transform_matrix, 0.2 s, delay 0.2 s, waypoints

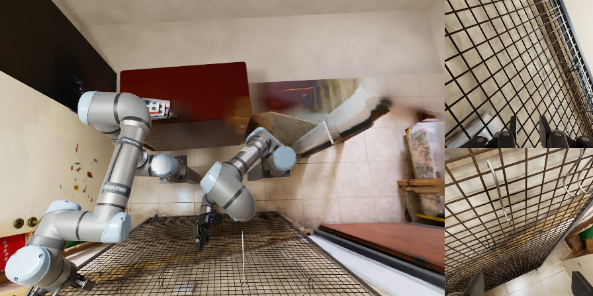R 405 -518 1595, 41 -19 -89, -40 -92 1, 88. L 402 -146 1260, 76 -15 63, -63 -44 65, 27. Camera 151 -21 2401, -20 1 -98, 6 100 0
right matrix: 0.822 -0.398 0.407 0.405 -0.350 -0.917 -0.189 -0.518 0.449 0.013 -0.894 1.595; gripper: 0.088
left matrix: -0.177 -0.626 0.760 0.402 0.887 -0.437 -0.153 -0.146 0.427 0.646 0.632 1.260; gripper: 0.027

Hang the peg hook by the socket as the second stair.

right matrix: 0.822 -0.399 0.407 0.405 -0.351 -0.917 -0.190 -0.518 0.448 0.013 -0.894 1.594
left matrix: -0.381 -0.475 0.793 0.402 0.672 -0.732 -0.115 -0.192 0.635 0.489 0.598 1.247; gripper: 0.026
